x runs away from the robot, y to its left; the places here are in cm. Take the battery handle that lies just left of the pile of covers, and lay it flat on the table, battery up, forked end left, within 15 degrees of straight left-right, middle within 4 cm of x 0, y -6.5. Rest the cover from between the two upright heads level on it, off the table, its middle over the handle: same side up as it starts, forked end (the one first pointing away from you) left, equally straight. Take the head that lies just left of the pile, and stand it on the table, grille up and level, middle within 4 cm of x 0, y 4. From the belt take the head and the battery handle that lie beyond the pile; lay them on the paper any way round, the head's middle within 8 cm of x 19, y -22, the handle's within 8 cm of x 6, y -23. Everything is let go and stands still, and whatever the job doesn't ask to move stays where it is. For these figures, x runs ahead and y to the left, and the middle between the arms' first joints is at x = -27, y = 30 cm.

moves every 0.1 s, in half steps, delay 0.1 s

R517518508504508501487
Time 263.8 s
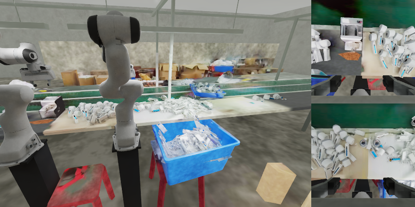C522 R435565526500600501598499521078e458481413 L289564498502600501597498523078e310480384

R531538516507516504487
R555566526513526507500
R564578532517532508505
R569584536518534511500
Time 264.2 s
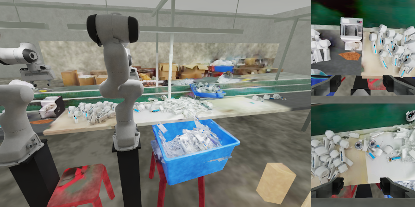C522 R443574530497600508600502506065e457479416 L289564498502600501597498523078e310480384

R569586536516534512500
R569584538515532514500
R569582538515532514500
R568582535515532514500
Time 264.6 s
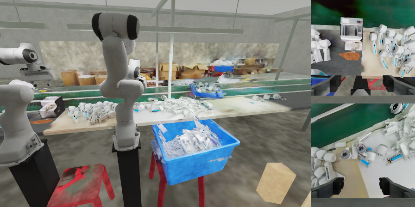C522 R458591537492597521597512481064e456475432 L289564498502600501597498523078e310480384

R565584537515532516500
R567582539514532518500
R572584542516536520500e420526674
R585590541518540521500e379542682
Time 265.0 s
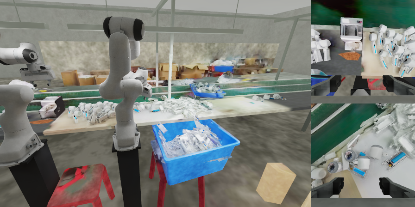C522 R468605542487595530590524465064e459475455 L289564498502600501597498523078e310480384

R598604547520544519500e359562698
R587592556527542517500e366570685
R578578569532538514500e385574665
R563556563531528510500e416566625
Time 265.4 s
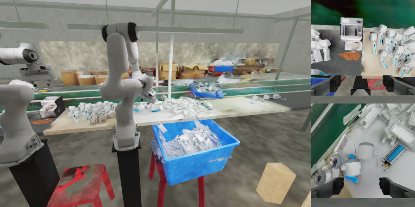C522 R478617543482593532580533450064e449479474 L289564498502600501597498523078e310480384

R548538549524518504500e448550586
R521516522510506500500
R496498499
R496492501
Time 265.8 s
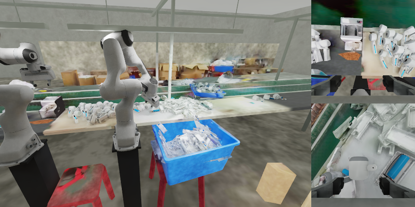C522 R485624550483588544574541446064e439487489 L289564498502600501597498523078e310480384

hold
hold
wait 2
R492516508
R484530515500504500500
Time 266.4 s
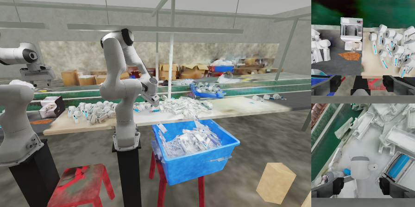C522 R484623551483588544573541446064e439487488 L289564498502600501597498523078e310480384

R483538518
R488532516
R494522515
R497518512
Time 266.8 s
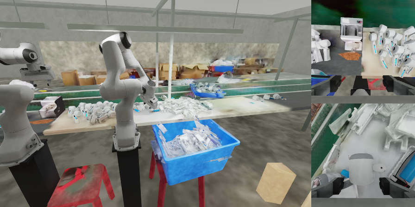C522 R481629553484588544573541445064e435492494 L289564498502600501597498523078e310480384

R498516508
R498512508
R499510506
R498512508
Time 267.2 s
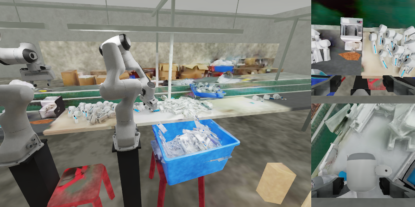C522 R480632555484588544572541445064e433495497 L289564498502600501597498523078e310480384

R498514508
R500512508
R501506504500502498495
R502500500500502498495
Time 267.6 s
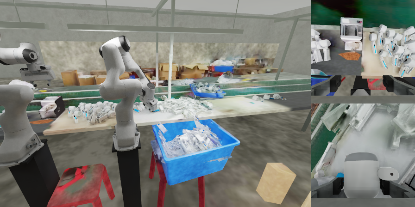C522 R480635556484588544572541445062e432497499 L289564498502600501597498523078e310480384

R500500498500502500491
R500500500502500500491
R500500500502500500491
R500500500500500500495
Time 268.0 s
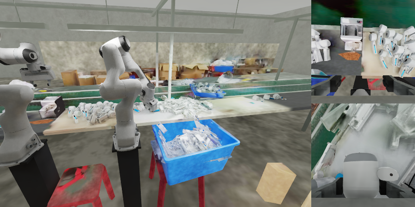C522 R480635556485588544572541444055e431497499 L289564498502600501597498523078e310480384

R500500500500500500495
R500500500500500500495
R500500500500500500505
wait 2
R500482500
R500462500
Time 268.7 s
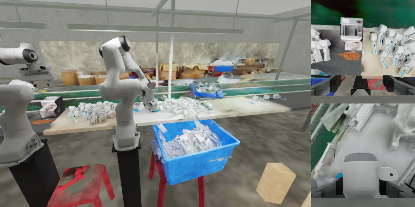C522 R480635556485588545572541444054e432496498 L289564498502600501597498523078e310480384

R495434497492500508500
R490422489484500517500
R471428474472500528500
R456436460464502537500
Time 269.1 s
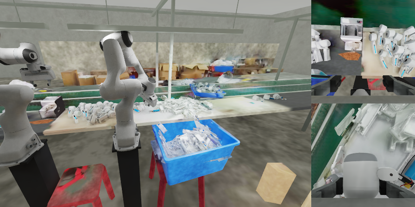C522 R478622555477590538568543441054e439487488 L289564498502600501597498523078e310480384

R437458445458500537500
R435466445458500535500
R430482440458502535500
R429486437458502535500
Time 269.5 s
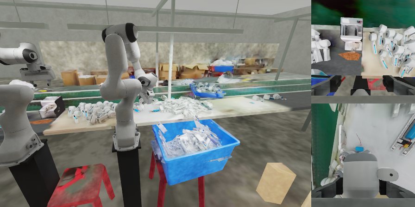C522 R465614545453587513556541428054e448479475 L289564498502600501597498523078e310480384

R425490436456500537500
R421494435454498538500
R421502437452498538500
R424508440452498536500e467526558
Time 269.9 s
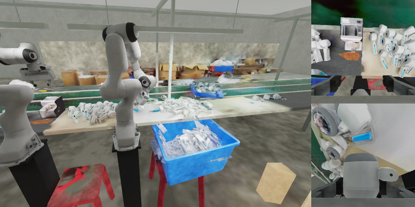C522 R448612531431571487546529416054e448480476 L289564498502600501597498523078e310480384

R422514442454498536500e464538569
R424518442455498534500
R432526448457498533500
R437532456460496529500
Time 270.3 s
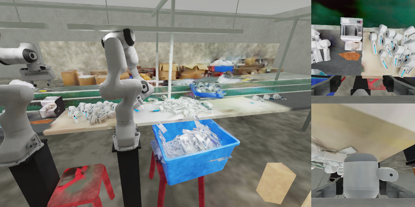C522 R434613519417546468542513410054e442486487 L289564498502600501597498523078e310480384

R458528471470496521500
R472522481480498516500
R485510492487500509500
R491506494492500506500
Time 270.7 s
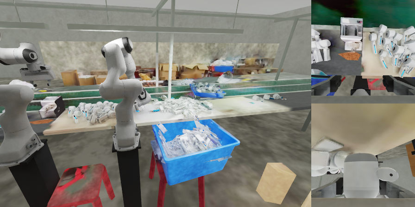C522 R424619511413524457544499410054e435498501 L289564498502600501597498523078e310480384

R498504500
hold
hold
hold
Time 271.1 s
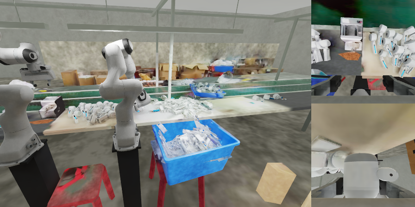C522 R423620510412520456544497410054e435501504 L289564498502600501597498523078e310480384

hold
R502512500
R502520500500500502500
R500518500
R500514500
R500512502500500502500
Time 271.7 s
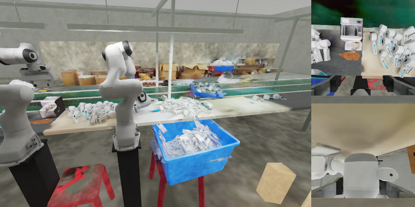C522 R423623510412519456544497410054e434504506 L289564498502600501597498523078e310480384

R500516500
R500518500
R500510500
R500508502
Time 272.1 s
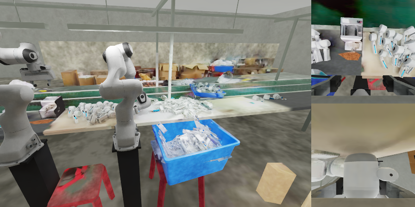C522 R423626510412518456544497410054e433506508 L289564498502600501597498523078e310480384

R500512500
R500510500
R500506500501500502515
R500500502501500502515
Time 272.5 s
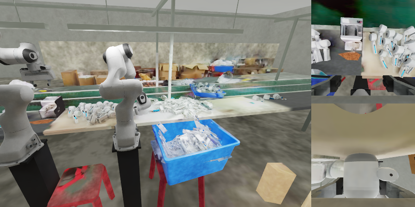C522 R423627510412518456544497410056e433508509 L289564498502600501597498523078e310480384

R500500502500500500512
hold
hold
hold
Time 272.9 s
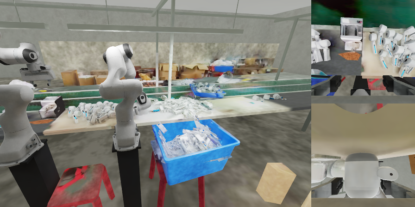C522 R423627510412517457544498410068e434508510 L289564498502600501597498523078e310480384

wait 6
R517492506
R532486514
R557478528501500494500
R568474533505500489500
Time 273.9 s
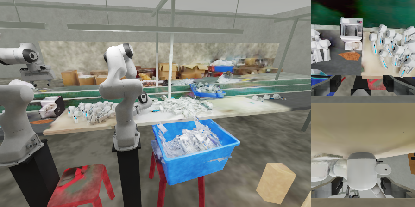C522 R426626512412518456544498410068e435508510 L289564498502600501597498523078e310480384

R580476536511500472500
R584482535514502458500
R586488536519504449495
R585490533519504449495e508444442
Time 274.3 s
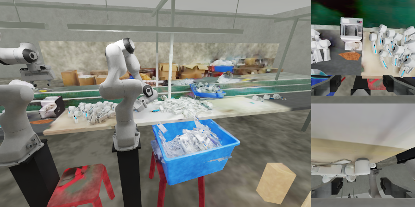C522 R445622521419543460542496409067e439499503 L289564498502600501597498523078e310480384

R588498534519504447492e509452449
R592498535519504447500
R592502535519504447500
R590506535519504447506
